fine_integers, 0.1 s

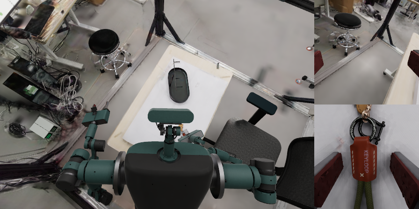R 220 -148 12, 24 13 -96, 47 -88 -1, 44. L 379 420 192, 92 1 -39, 12 -95 27, 86. Camera 49 35 1185, 33 2 -95, 3 -100 -1
22042,-14809,1201,-29525,-7388,-4034,4427,37864,42004,19228,24644,3796,16343,8600

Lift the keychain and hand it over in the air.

22019,-14698,1074,-29528,-7403,-4007,2959,37864,42004,19228,24667,3811,16330,4590
